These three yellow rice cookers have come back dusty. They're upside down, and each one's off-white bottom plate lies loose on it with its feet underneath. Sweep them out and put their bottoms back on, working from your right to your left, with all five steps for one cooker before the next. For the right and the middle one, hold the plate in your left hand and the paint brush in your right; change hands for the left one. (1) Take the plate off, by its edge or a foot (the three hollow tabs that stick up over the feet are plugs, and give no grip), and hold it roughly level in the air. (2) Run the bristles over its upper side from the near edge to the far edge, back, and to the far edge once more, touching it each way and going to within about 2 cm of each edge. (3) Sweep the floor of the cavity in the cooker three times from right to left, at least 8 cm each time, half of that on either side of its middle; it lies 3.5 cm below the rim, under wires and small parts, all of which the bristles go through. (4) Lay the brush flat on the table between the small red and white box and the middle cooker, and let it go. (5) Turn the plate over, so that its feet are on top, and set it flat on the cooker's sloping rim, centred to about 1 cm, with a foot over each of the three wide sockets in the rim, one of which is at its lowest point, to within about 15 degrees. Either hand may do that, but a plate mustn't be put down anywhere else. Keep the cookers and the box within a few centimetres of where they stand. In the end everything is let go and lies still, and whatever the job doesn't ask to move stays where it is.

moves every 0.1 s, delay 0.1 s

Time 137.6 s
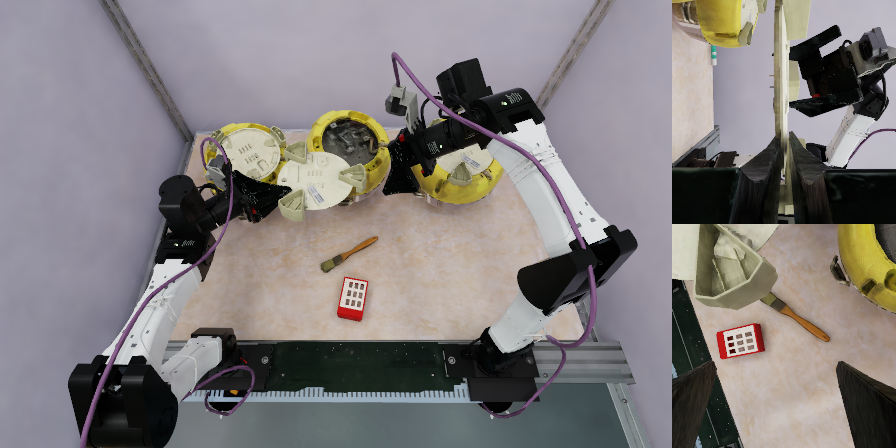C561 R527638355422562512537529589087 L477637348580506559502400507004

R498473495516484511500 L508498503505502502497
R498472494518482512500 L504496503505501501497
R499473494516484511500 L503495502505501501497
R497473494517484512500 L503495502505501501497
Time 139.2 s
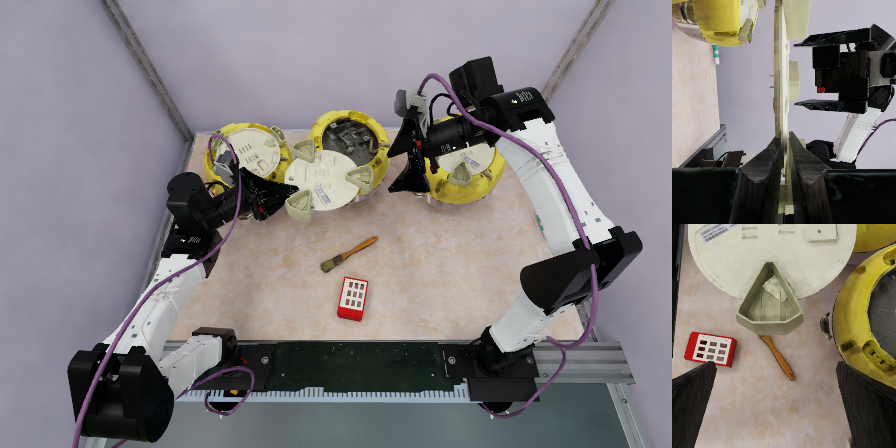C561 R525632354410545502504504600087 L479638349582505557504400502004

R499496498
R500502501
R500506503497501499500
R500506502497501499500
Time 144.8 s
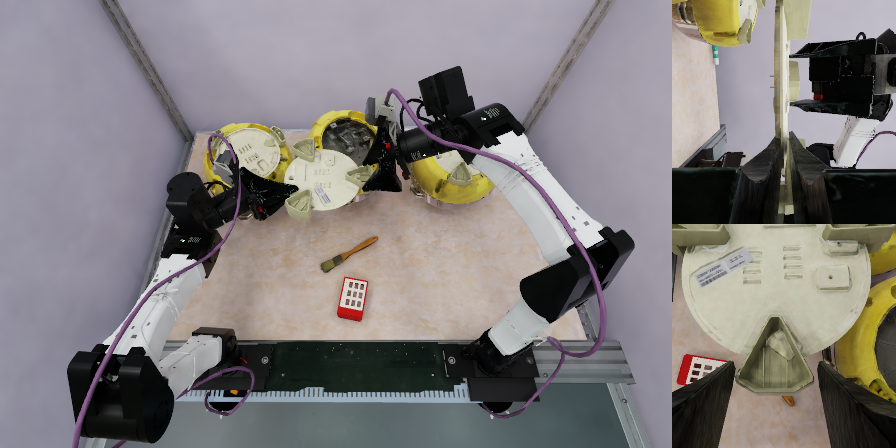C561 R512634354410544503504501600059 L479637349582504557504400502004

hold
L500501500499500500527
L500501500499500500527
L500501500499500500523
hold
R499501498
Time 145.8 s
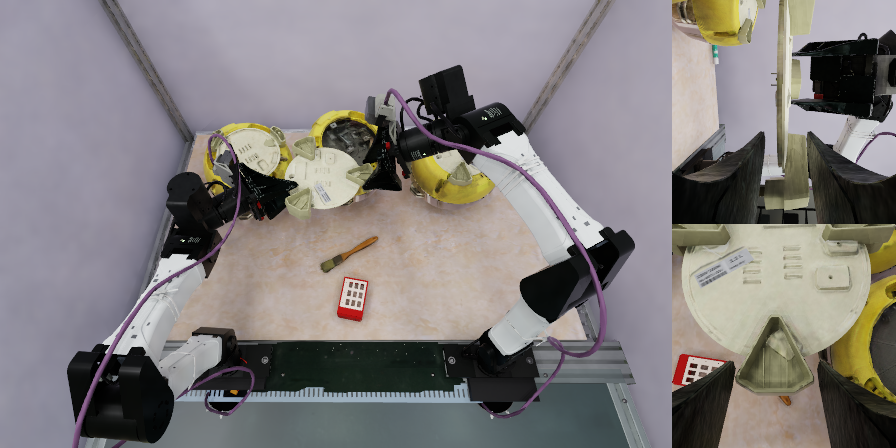C561 R513634355411545505505500600059 L479637349582505557504400503030

R500500498 L477499483
R499501498 L473502479
R509502506499504501490 L481512481499506506500
R519503514500509502490 L490521483498509511500
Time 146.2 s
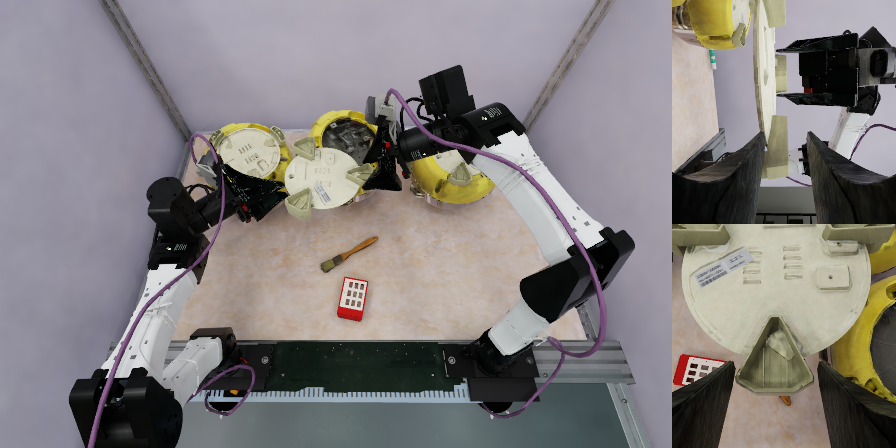C561 R513634354411545504505500600059 L472633345580502560504400498030

R523509524500517503490 L499527486499514517500
R526513531501523504490 L503525488501515521500
R519514538502527505490 L502526488503517522500
R513513546504529506490 L502531484502517523500
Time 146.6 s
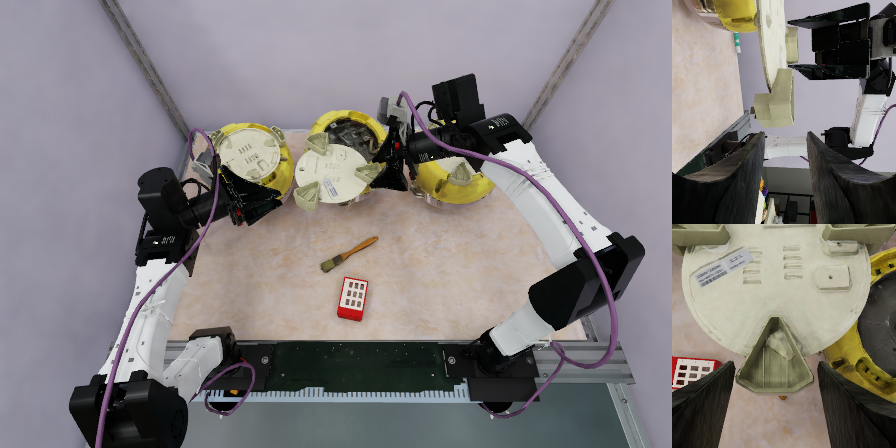C561 R518638359411543514516501599059 L471635343584513553519402496030

R509512554504531507490 L500534480501518523500
R509512558505533507490 L498534477501519523500
R510509558505534507490 L496534476501519523500
R511507557505535508490 L494535476501518524500
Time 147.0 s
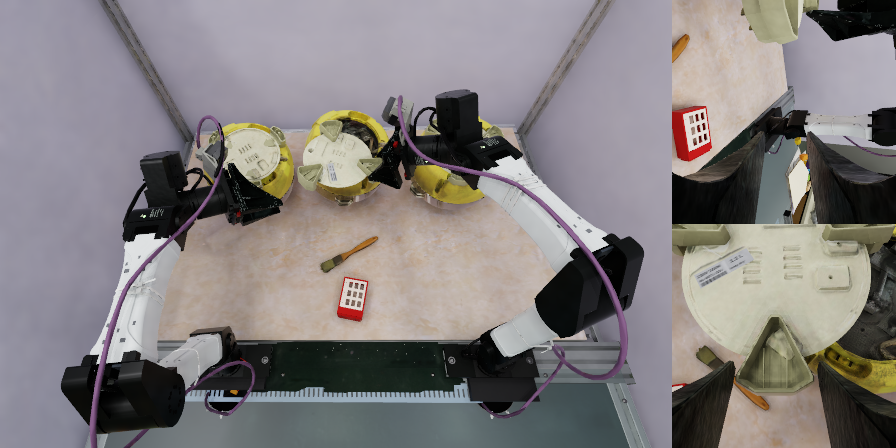C561 R519645370415538535538500593059 L471640341585531542539409487030

R512506553504533508490 L492534476501518524500
R512509549504532508490 L491531476502519524500
R512515542502528507490 L490527477502519521500
R510521535501524506490 L491524478501518519500
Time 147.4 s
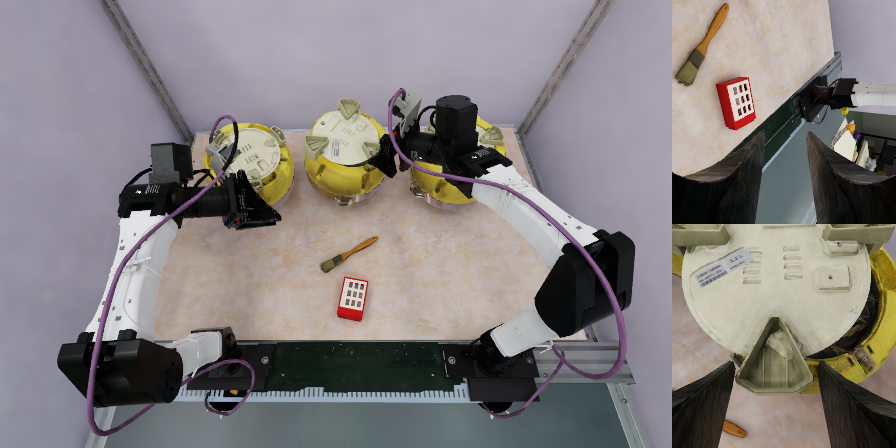C561 R522646382424531557560499580059 L469646336582548531556421476030

R506518525501517504490 L493519482499514513500
R504517519501513503490 L495515485499511510500
R502515515501509502490 L495512487498509507500
R502516513501508502490 L496510489498509506500
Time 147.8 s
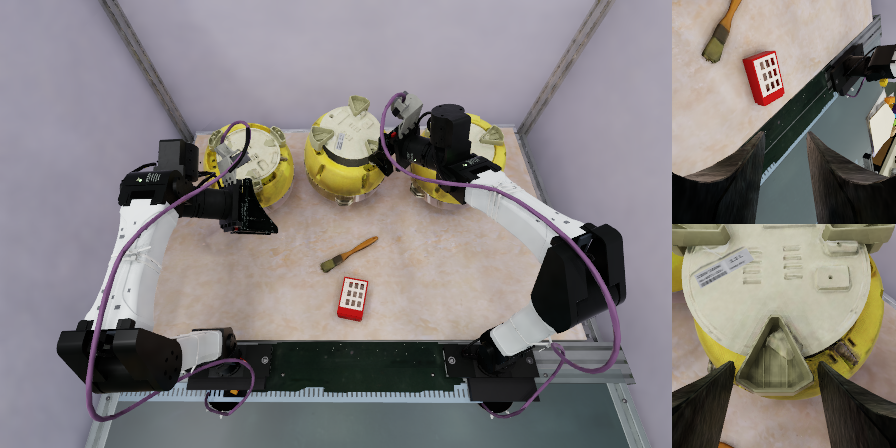C561 R524650387431529566569500572059 L467650332577559523563430467030

R501516511500507501490 L498508492497507504500
R501517510499507501490 L499507494497505502500
R501516510499506501490 L500506494497503500500
R501517510499506501490 L500505495497502499500
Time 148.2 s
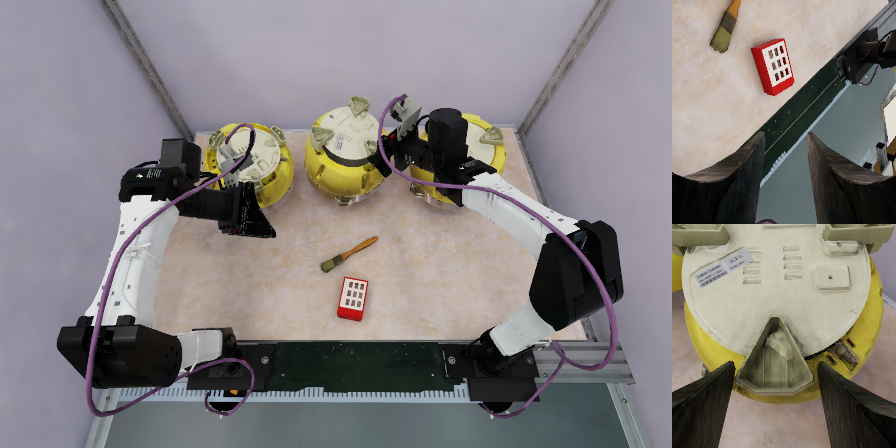C561 R523652388431528567570500572059 L466651331575563520565433463030

R502519509499506501490 L501504496497502499500
R502519508499506501490 L501504496497502499500
R502515508499506501490 L501504498497501499500
R502511508499506501490 L501502498
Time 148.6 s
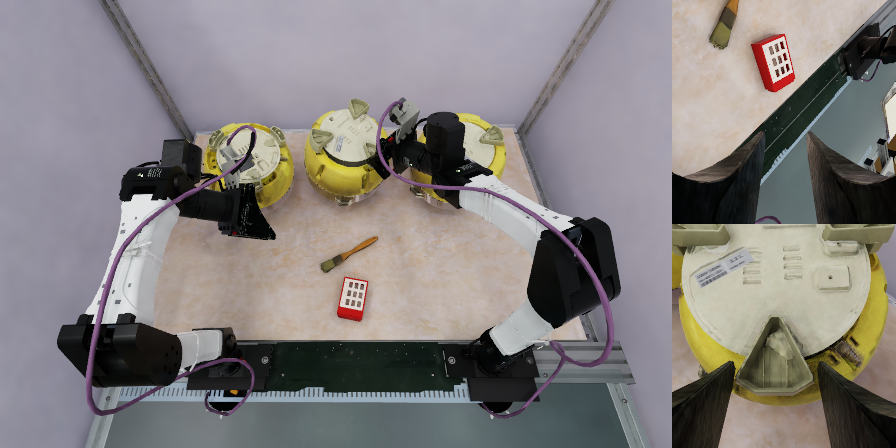C561 R523655388431528567570500572059 L466652330575563518565433463030

R502508508500506501490 L501501499
R503508507500506501490
R503508507499506501490
R503509507499506500490
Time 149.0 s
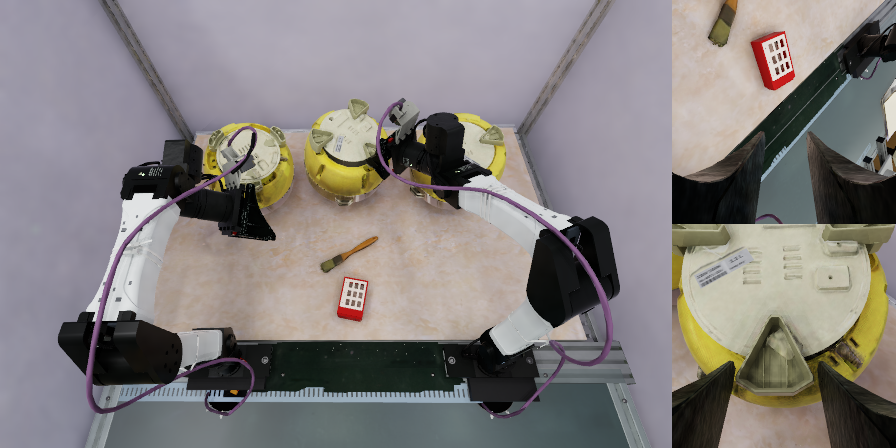C561 R523655389431527567570500571059 L466652330575563517565433463030

R502509506499505500490
R502507504499504500490
R502504502
hold
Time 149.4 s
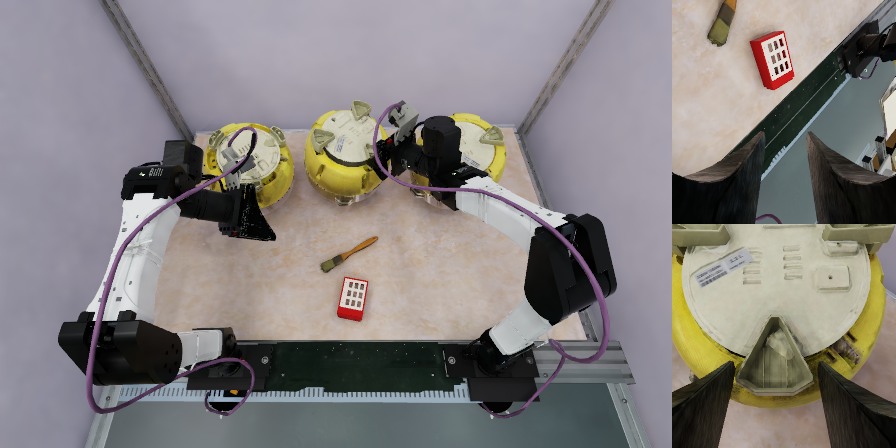C561 R523658390434529570573501568059 L466652330576563517564433464030

R500497501
R500498500
hold
hold
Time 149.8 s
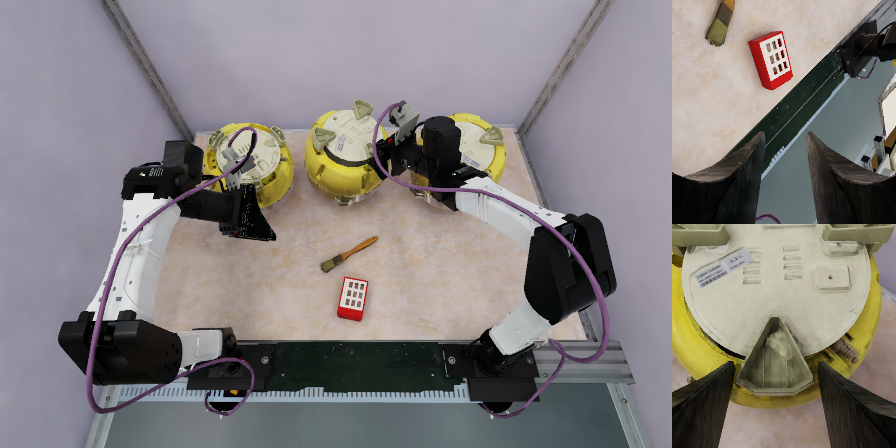C561 R524658390435528571574501567059 L466652330576563517564432464030

R497504498
R494509496
R494510496
R496508497
R499503500
hold
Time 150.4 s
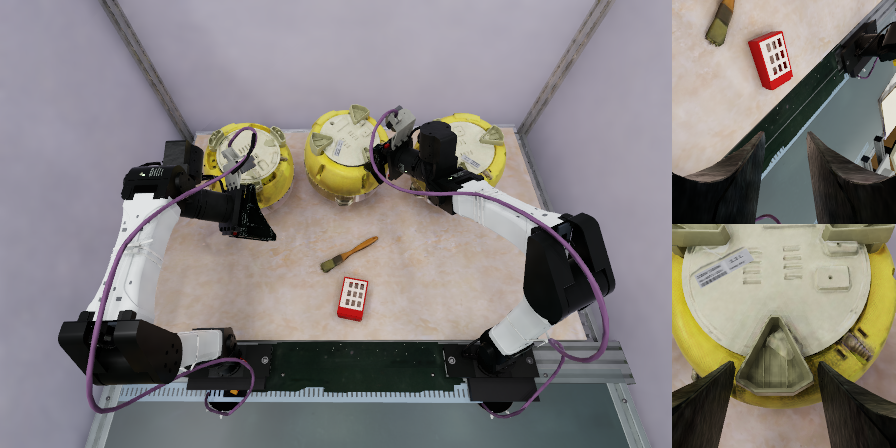C561 R522660389434528570573501568059 L466652330576563517564432464030

hold
hold
R500505501
R500509502
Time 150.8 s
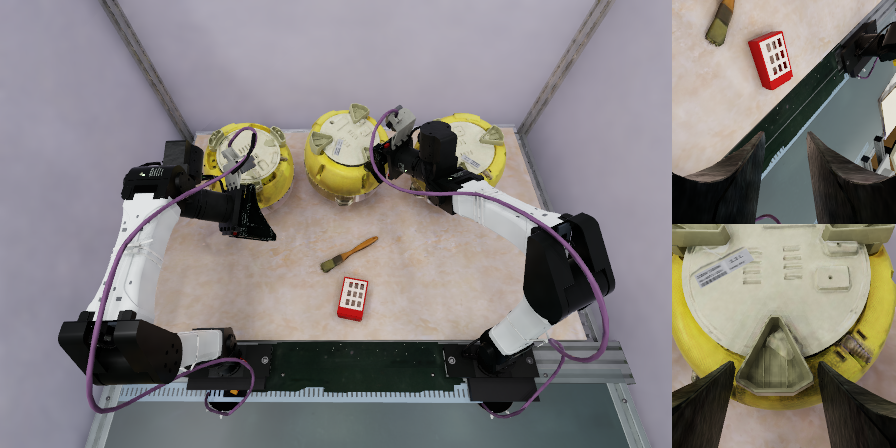C561 R522660389434528570573501568059 L466652330576563517564432464030

R500509502
R500507501
R500502500
hold
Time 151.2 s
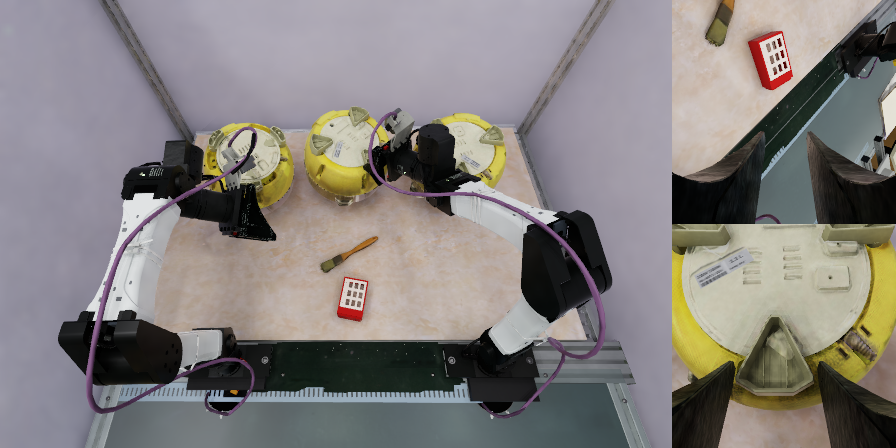C561 R522662390434528570573501568059 L466652330576563517564432464030

R500499500501500501529
R500500500501500501529
R500500500500500500527
R501503499
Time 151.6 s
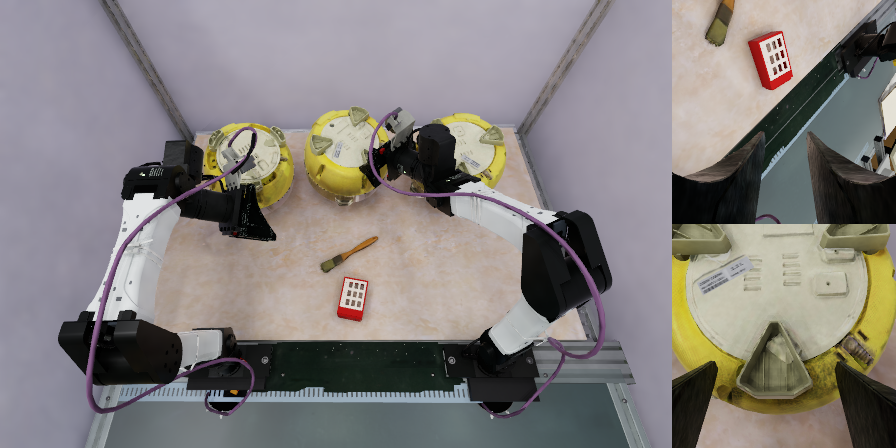C561 R521661390434526571573501568086 L466652330576563516564432464030

R501505498
R501505498
R501504498
R504495495 L504506501500504504525
R506484493 L508512502500507509525
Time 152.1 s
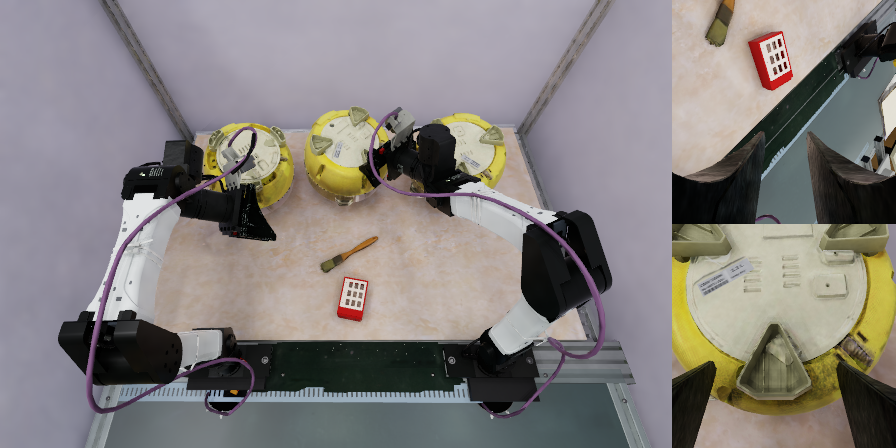C561 R522662390434526570573501568087 L466652330576563516564432464033

R508472492 L514520504500511515518
R509456492 L515526507502513520500
R507447501509499499460 L516529511504514523500
R505445509514498497460 L517530514506514524500
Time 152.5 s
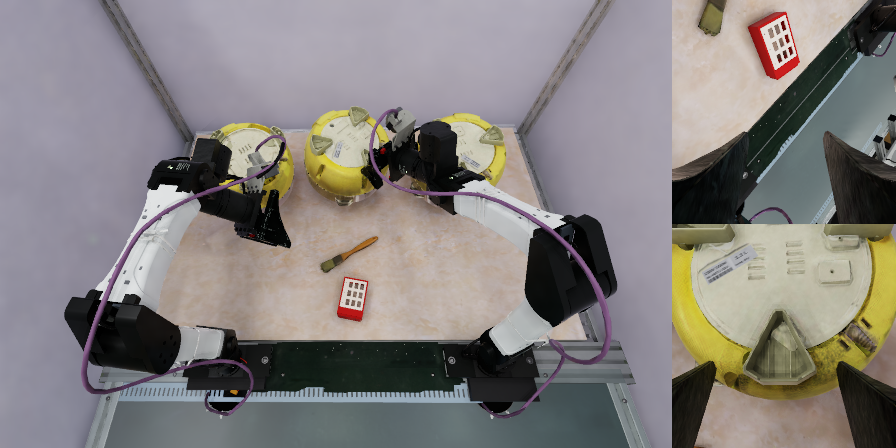C561 R523659388435531569573502568082 L472659329571571503565437457054

R501455519519497493460 L519531515507514524500
R500465526522497490480 L520533515507514523500
R500477523519497491485 L511522514508509518500
R499482527519497490495 L512522515508509517500
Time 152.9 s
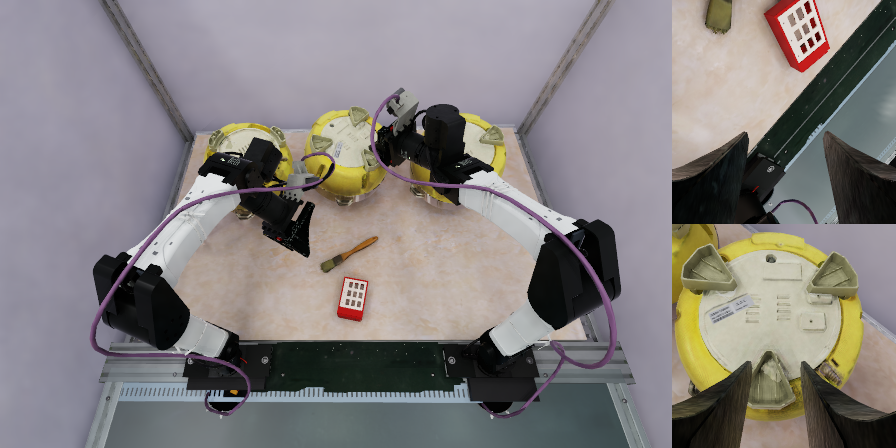C561 R522648391434523571571490569032 L481670329555583491566450444054

R499480530521497489500 L514522514509510517500
R499475528521498491500 L513518514508508515500
R500468531524497492500 L517523511508510516500
R501465532525497491500 L517524513508510517500
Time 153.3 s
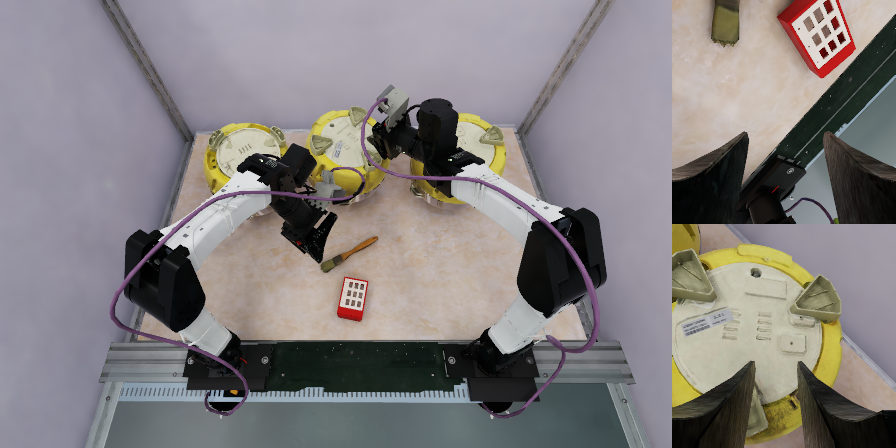C561 R521647397434521572568475569030 L486678330542590487565460435054

R501467529522497493500 L514518514509508515500
R501468528522497492500 L518522514509510516500
R500470527522496492500 L517524514509511518500
R500472523519496494500 L513517516509508515500
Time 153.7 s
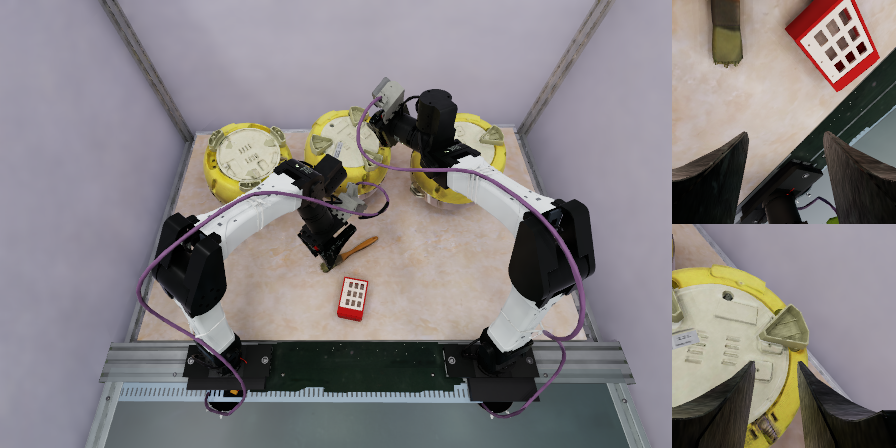C561 R520642405434514573564460566030 L493686331527595485561471427054

R501475521517496494500 L514521518509510517500
R501478518516497495500 L511521520510510519500
R501478515514497496500 L509514520509508516500
R501481511511498497500 L503516520508507516500
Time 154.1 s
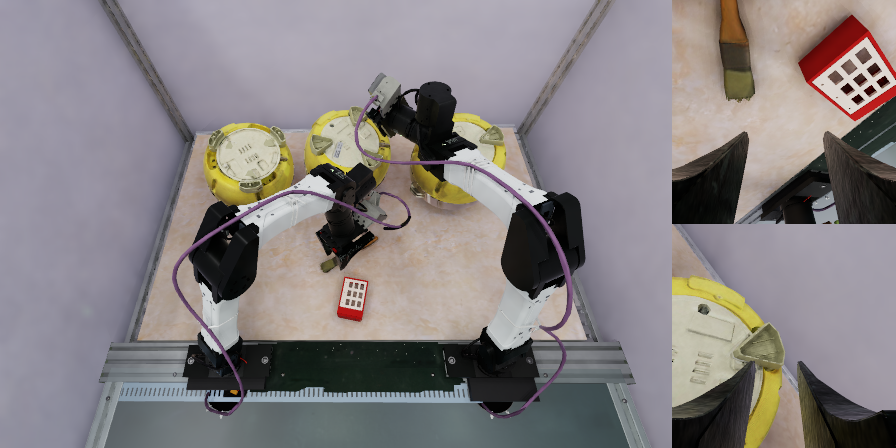C561 R520639410432510573560450562030 L500695334513598488557482420054

R502484507509498498500 L496512518507506515500
R502484506508498499500 L496510522508505514500
R502485506507499499500 L496510521507505513500
R503485506506499500500 L494504514505505510500
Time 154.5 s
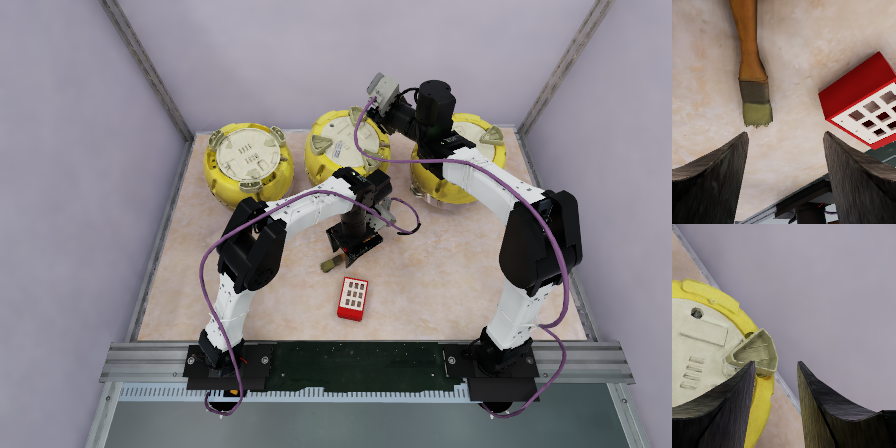C561 R519638411431508572558446561030 L503701339502600491555491417054

R503487505505499500500 L493502511505504508500
R501492503504499500500 L492500508504504507500
R500498501 L493501508504503506500
R498501500 L494504508504503506500
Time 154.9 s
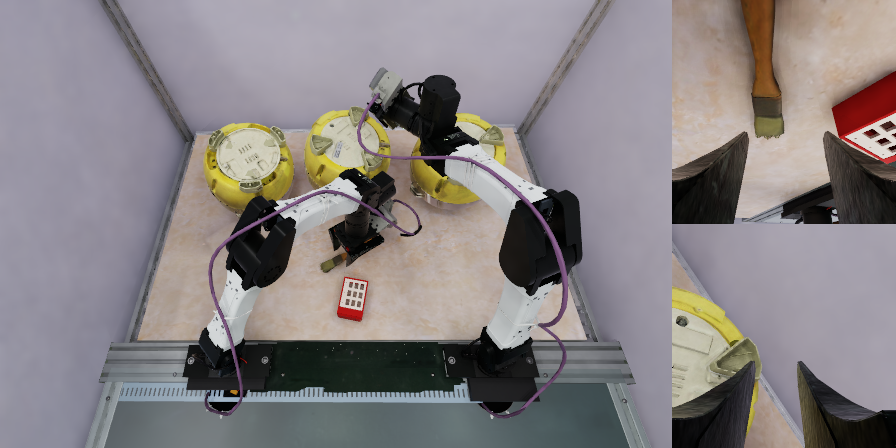C561 R520634412431505572558443559030 L503704341498600493554495416054

R499502499 L495504508504503505500
R499502499 L494504508504503505500
L495504509504503505500
L495502508504503504500
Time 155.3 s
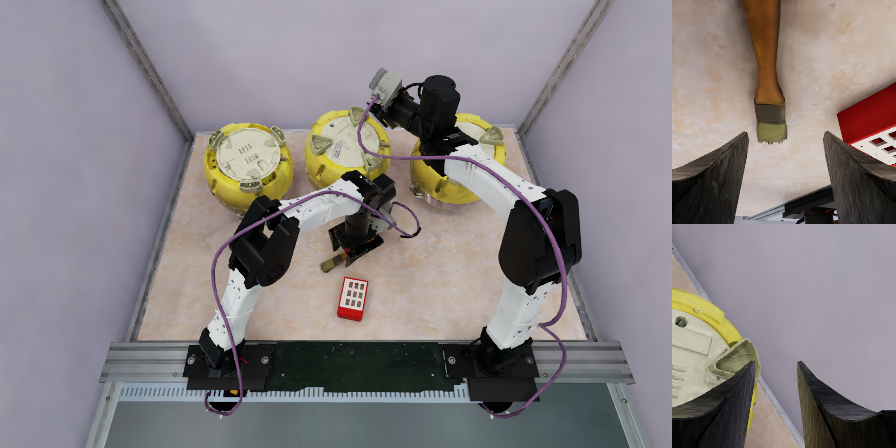C561 R520634412431504572557443559030 L502706341496600493554496416054

L495501507503503504500
L495498507503503504500
L495497506503503504500
L494497506503503504500
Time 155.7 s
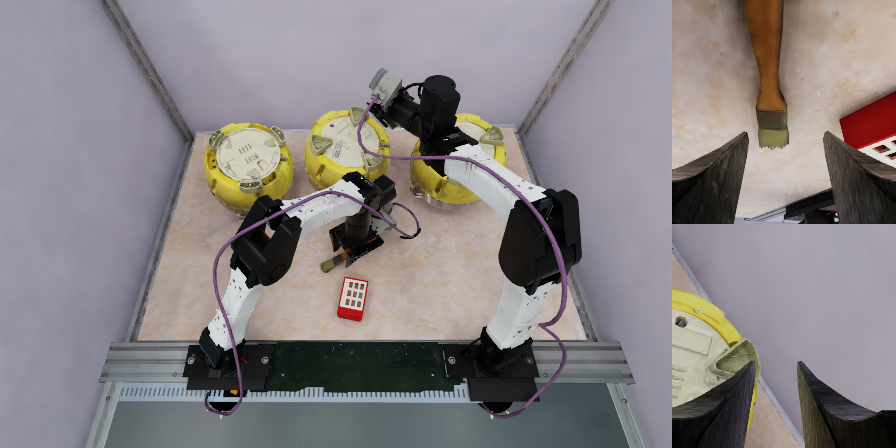C561 R520634412431504572557443559030 L502708341495600493554496416054

L495496506504503504500
L495495505503502503500
L497496504502502502500
L499497502
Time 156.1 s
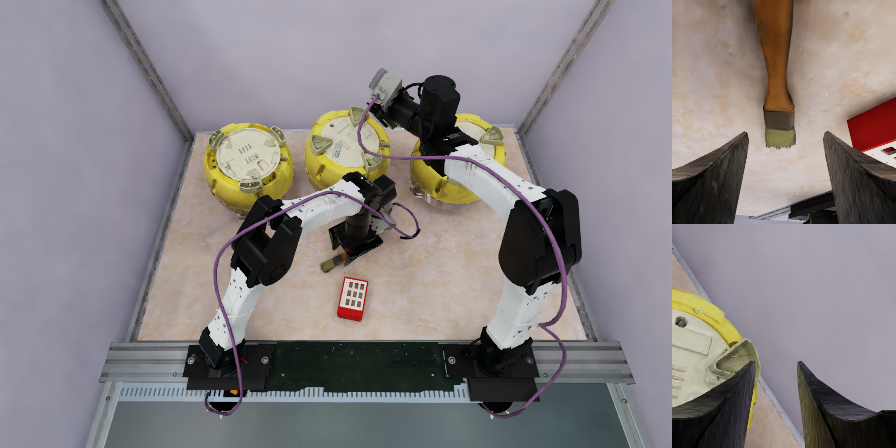C561 R520634412431504572557443559030 L502707343494600495552499415054

L499498500
L499499498
L499500498
hold
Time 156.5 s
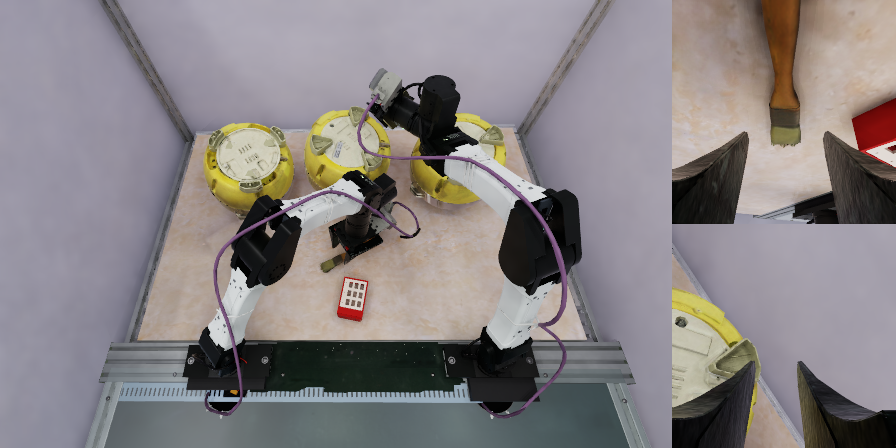C561 R520634412431504572557443559030 L501707344493600496551500414054

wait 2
L500506499
L500512500
L500518500
L499523499
L499526499
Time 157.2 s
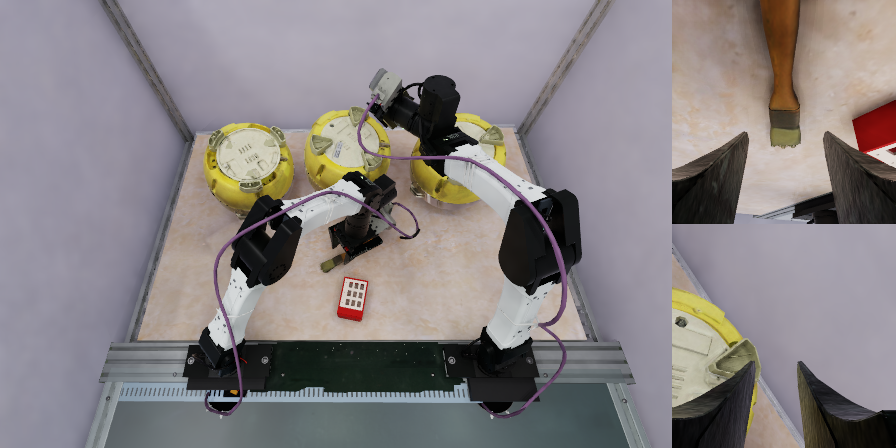C561 R520634412431504572557443559030 L501708343493600496551500414054

L499527500
L500520501
L500514502
L500508502
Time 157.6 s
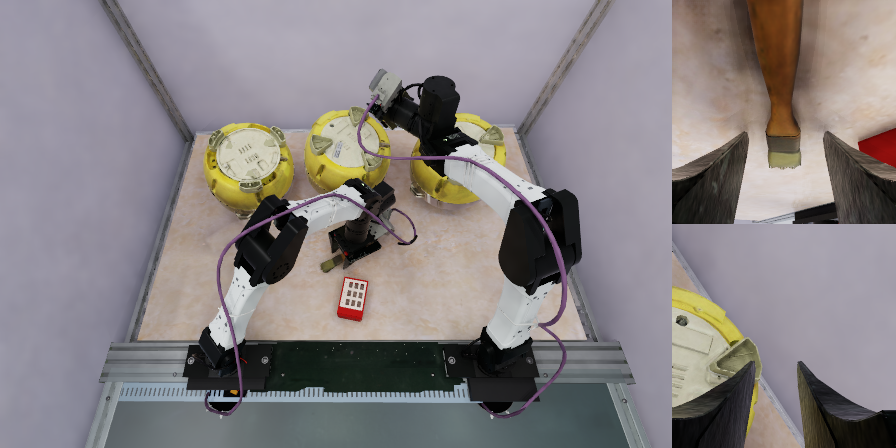C561 R520635412431505572557443559030 L501714343492600495551500414054

L500506501
L499506500
L499506500
L498506500500500500460
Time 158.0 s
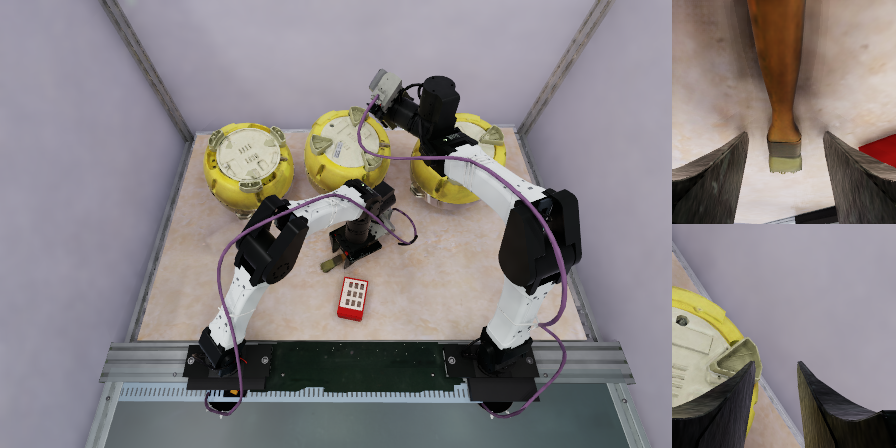C561 R520635412431505572557443559030 L501714343492600496551500414054

L498505499500500500460
L499505499500500500460
L499505500500500500476
L499505500500500501476
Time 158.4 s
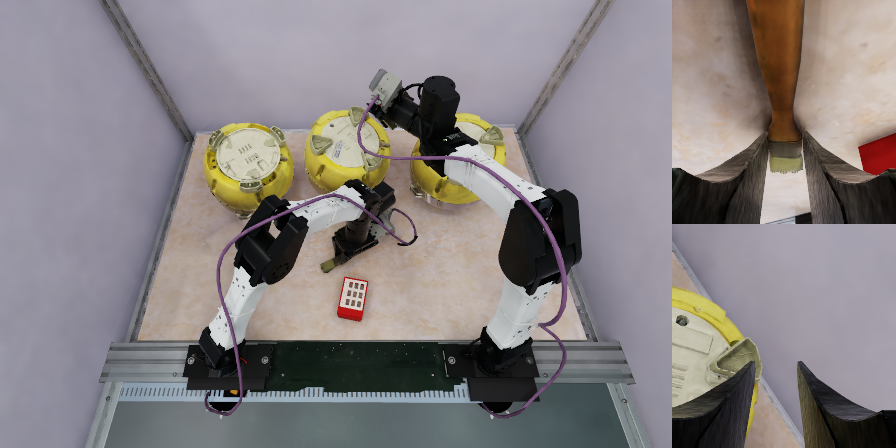C561 R520635412431505572557443559030 L501714343493600496551500414024

L499505500500500501476
L499496500
L499486500
L499480500
L499473500
L501474501
L501477502
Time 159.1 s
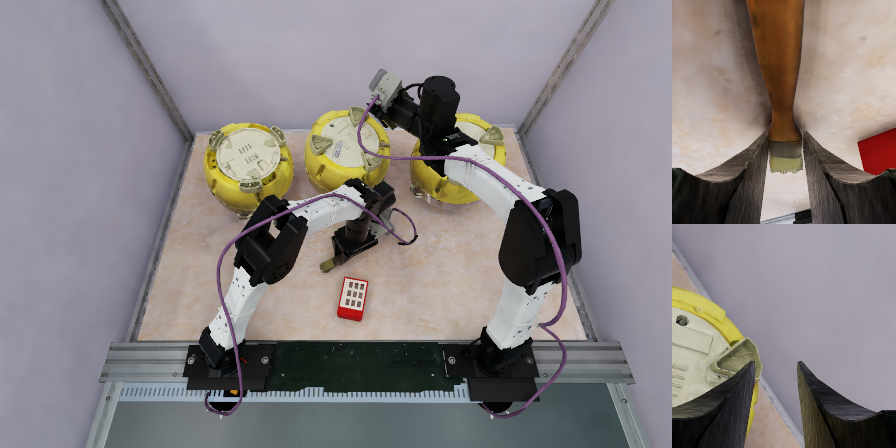C561 R520635412431505572557443559030 L501713343492600495551500414024

L501481501
L501482501
L502482502
L502482502
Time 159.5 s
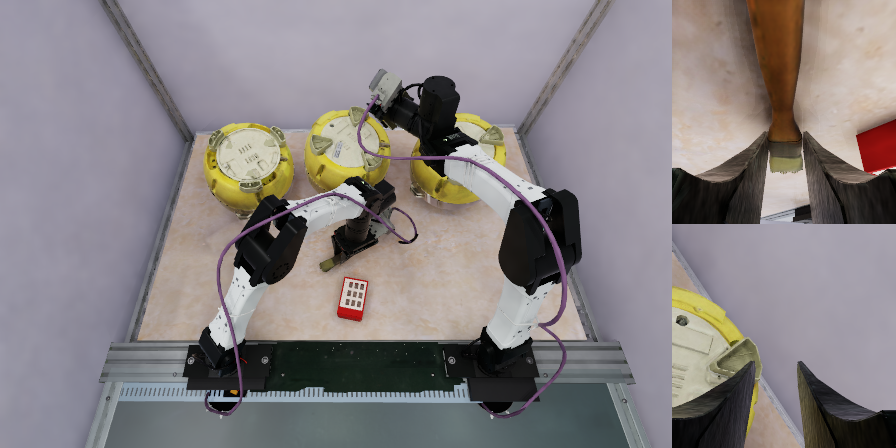C561 R520635412431505572557443559030 L501712343491599494551500414024

L502484503
L501487502
L501490501
L501491501
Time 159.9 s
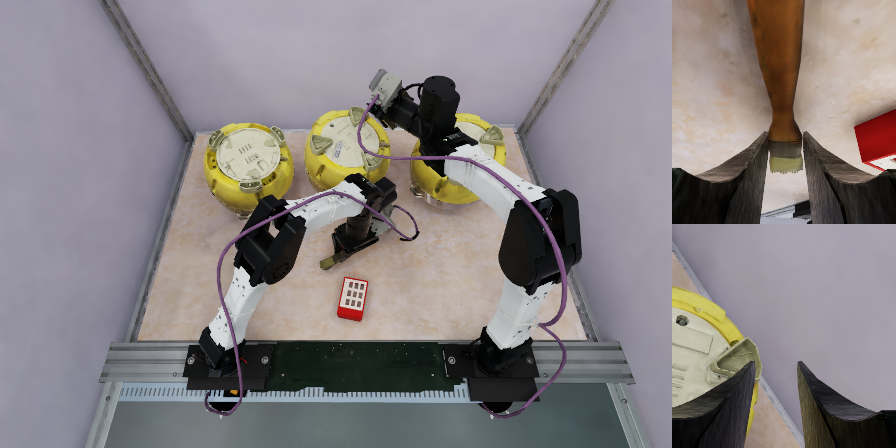C561 R520635412431505572557443559030 L501709343491599494551500414024

L502493502
L502496502
hold
L500502500
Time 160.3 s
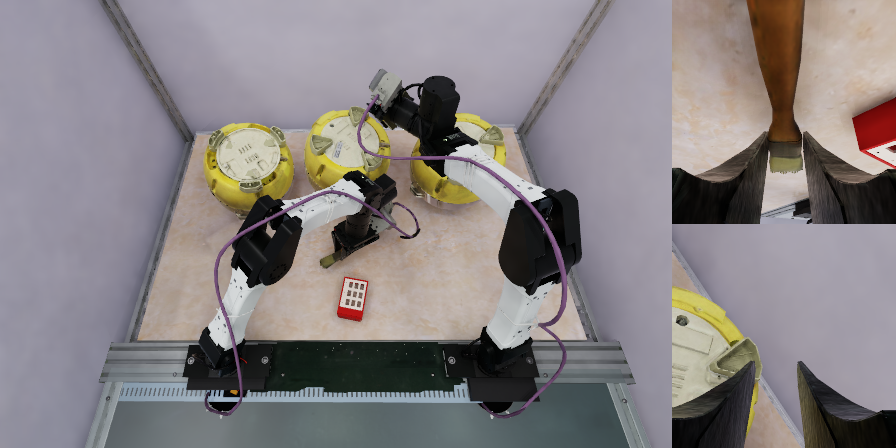C561 R520635412431505572557443559030 L501707343492600496551500414024

L500503500
L500503500
L500502500
L500502499
L500502499
L499502499
L499502499
L499502499
L499502499
L499502498
L499502499
L500487495501501498490
L501473491504502496490
L501470491504502495490
L503461488508503491490
L502459485509503488490
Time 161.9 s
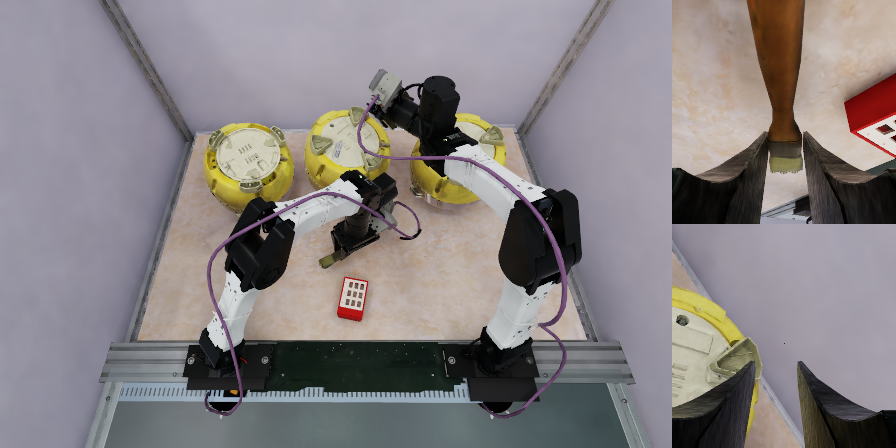C561 R520635412431505572557443559030 L501701341495600499549501413024

L499463481509503488490
L502460484511503485490
L503459487513502483490
L502463488512502483490
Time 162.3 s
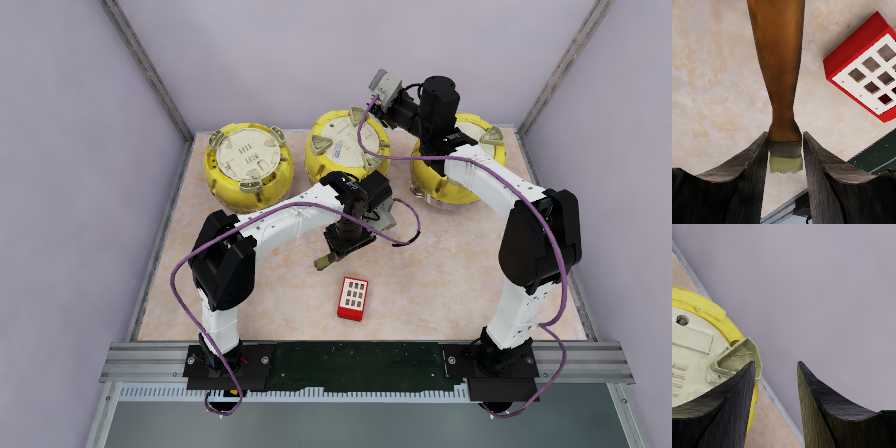C561 R520635412431505572557443559030 L499689335506600508546504411024

R495500495503499498500 L502462488511502483490
R489501489505498495500 L502461489511501482490
R486501485508497493500 L502461489510501482490
R479494478513495491500 L501460488510501482490
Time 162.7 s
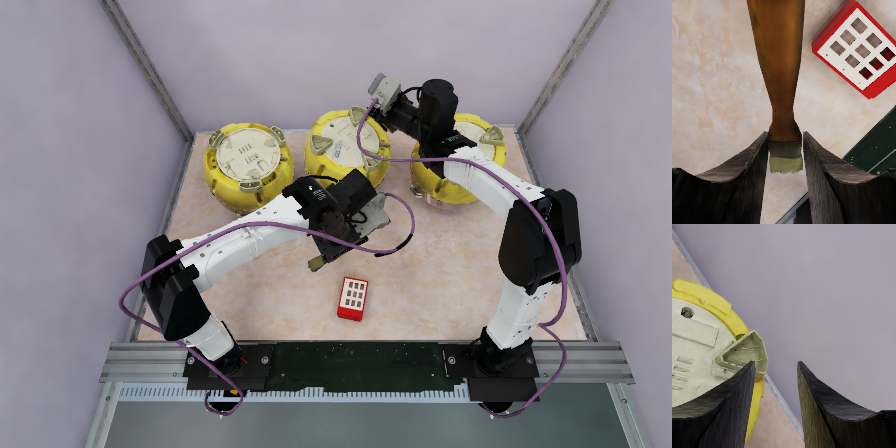C561 R520639411430508571555442560030 L496676330521596519545508411024

R475485473518494491500 L502459488510501481490
R474480471521494491500 L503459487509502482490
R473478470523494491500 L503459486509502481490
R473478469524494491500 L504459486509502481490
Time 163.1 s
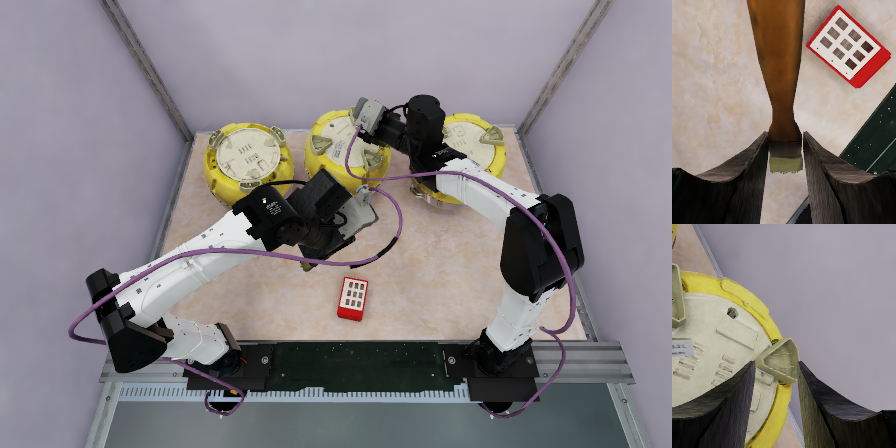C561 R512642403426509567545433559030 L493662325536589529545511411024

R474479471523494491500 L503462486509502482490
R473480469524494491500 L504462486509503481490
R473481468524494492500 L504461487510503481490
R476483470523494493500 L505465489509503482490
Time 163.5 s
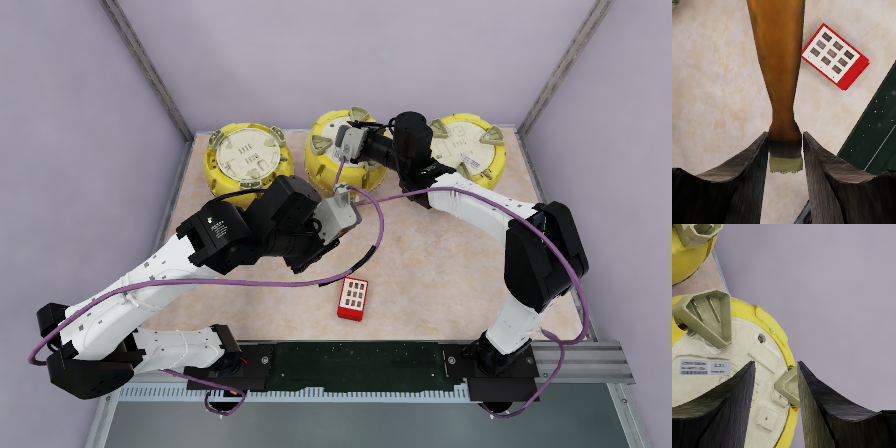C561 R503642393421508561532420551030 L489650319550578536544513411024

R476484469524494493500 L506465490509503482490
R476486469525494493500 L506466491509503482490
R480486473523495494500 L507471494508502484490
R479490471525494493500 L508473495507502485490
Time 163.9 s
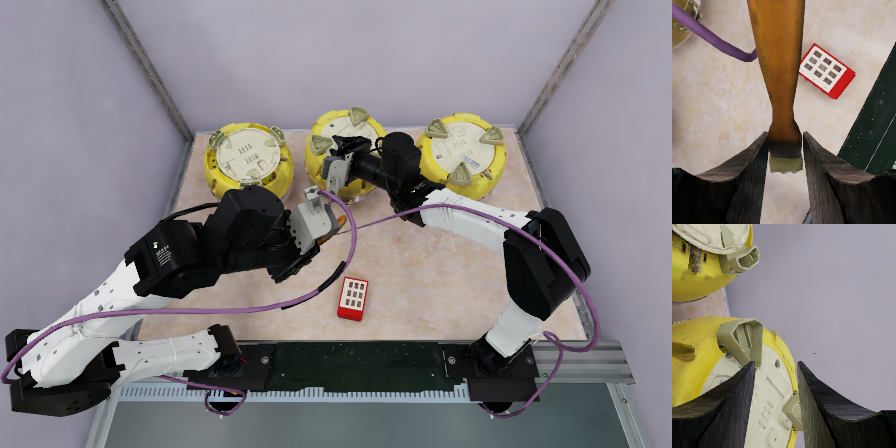C561 R495645383417506555520411540030 L486641313563567541542515411024

R480493471527494492500 L508474496507501485490
R487492478523496494500 L511480500505500488490
R487498480524496493500 L512486503503500491490
R489502484526497492500 L514489507502499494490
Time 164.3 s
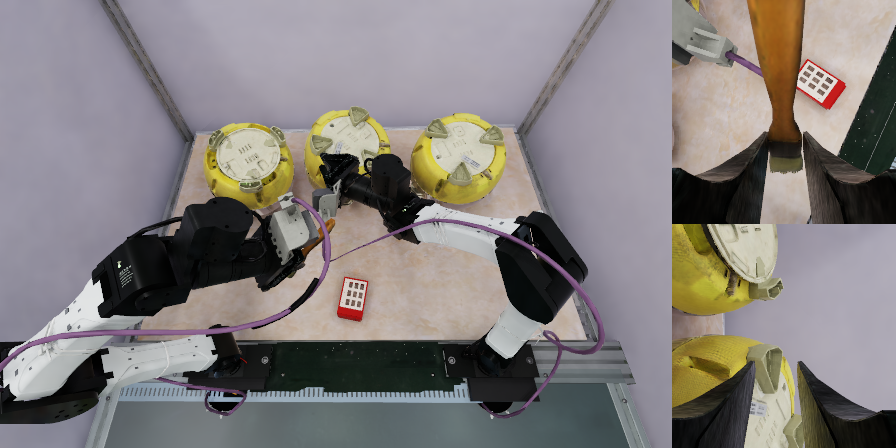C561 R489649374413507549507404526030 L485635309570558542541515410024

R487515490527498490500 L515493509501499495490
R483525495527498488500 L515493509501499495490
R485522501521499491500 L514492508501499495490
R482519508515500494500 L513493507501499495490
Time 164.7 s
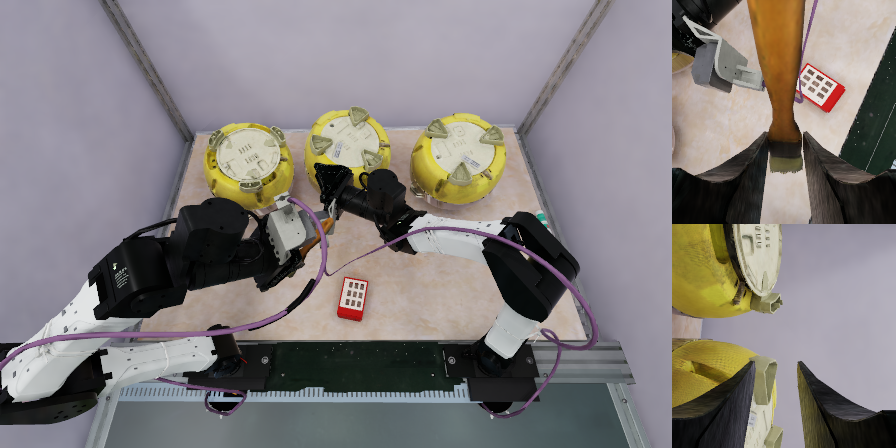C561 R486654371412506547497400506030 L485634310571556542542515410024

R480508511511500497500 L510494506501499496490
R476500512509500500500 L506495504501499497490
R476495512508500501500 L503497502
R479491511507500502500
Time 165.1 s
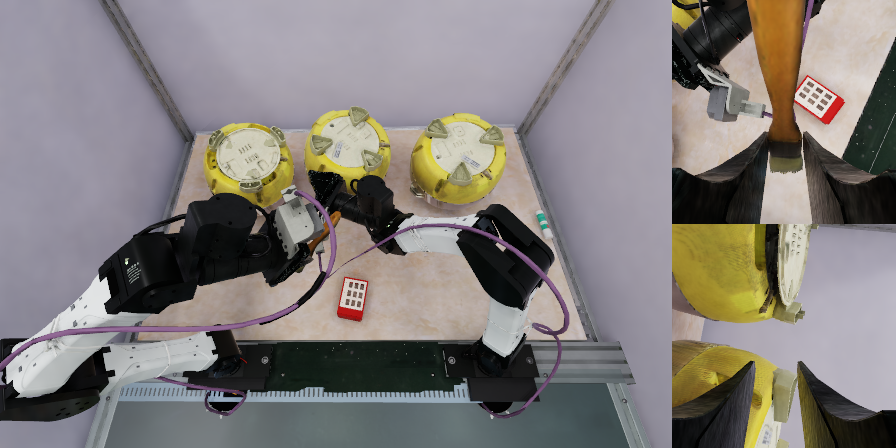C561 R481662373412509547490401500030 L488633311572554543543514411024

R482491509506500503500
R484492509505500503500 L498500499
R484494508504500502500 L498500499
R484494507504500502500 L498501499
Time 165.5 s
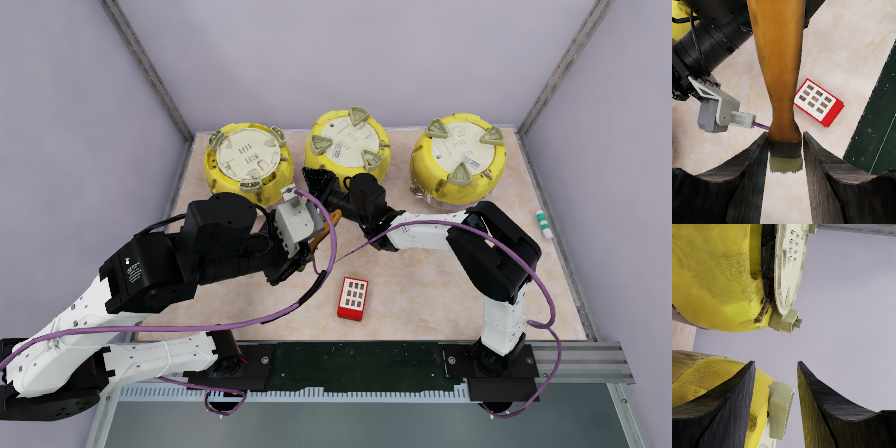C561 R478662375412507547490400498030 L489633312573553543543514411024

R483494507504500502500 L498501499
R484496506504500502500 L498501499
R487497505503500501500 L498501499
R490497504503501501500 L499502500
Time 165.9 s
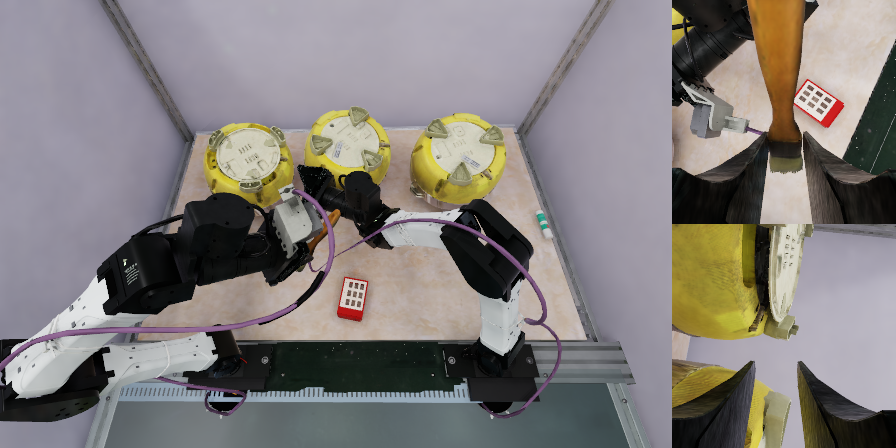C561 R475661377412506547491400497030 L489633311573553544543514411024

R492495503503501501500 L499502500
R492495503503501501500 L499502500
R492496502503500501500 L499502499
R492496502503500501500 L500502499
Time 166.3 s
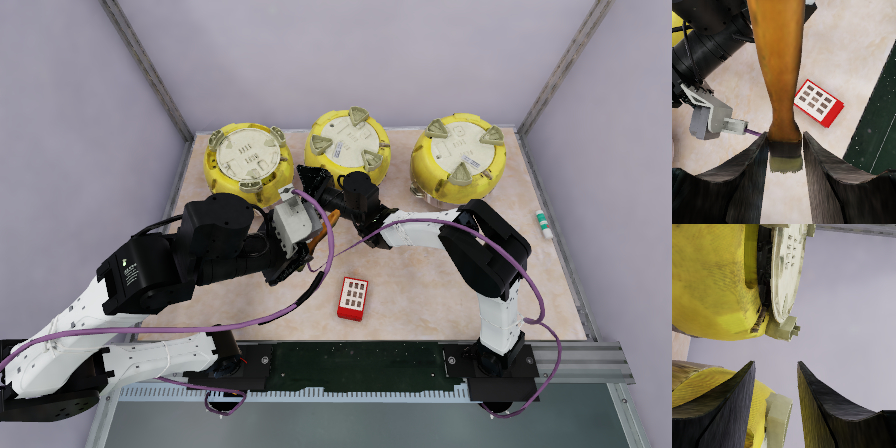C561 R475661377412506547491400496030 L489632311573553544543514411024

R493497502 L500502499
R496498501
R499498501
R500497501
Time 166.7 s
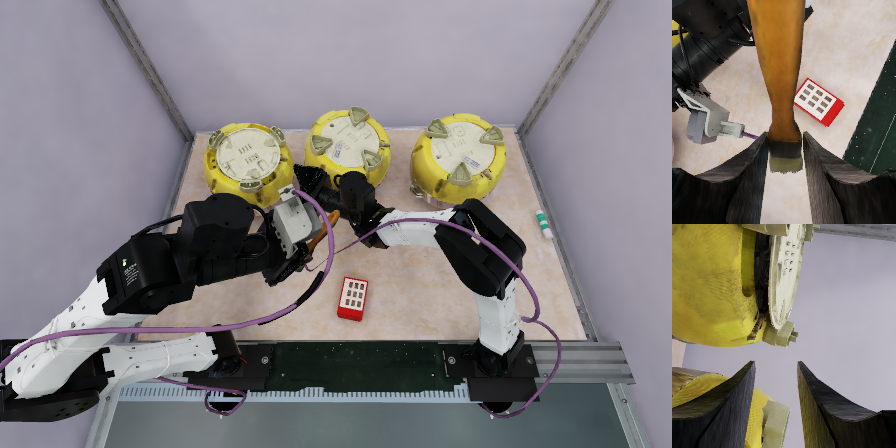C561 R473661377412506547491401495030 L488633311573553544543514411024

R500496501
R500497500
hold
hold
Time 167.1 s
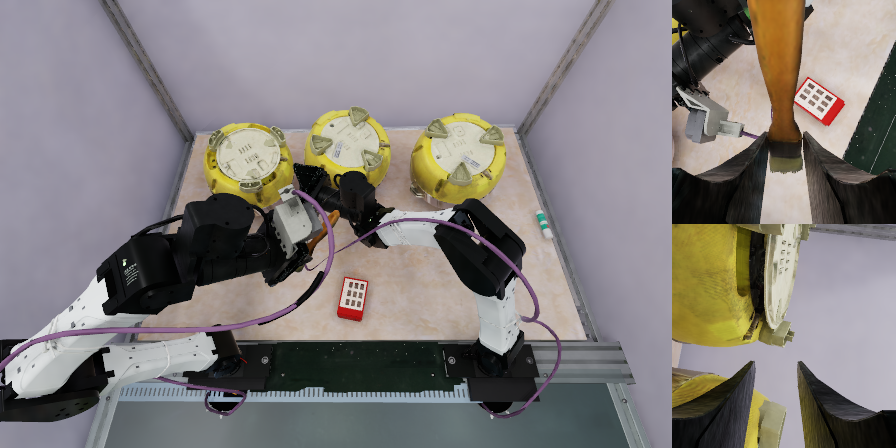C561 R473660378412504547492401494030 L488633311572553544543514411024

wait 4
R498502499499500500500
R495503498498501499500
R495503498
R493505498497500498500
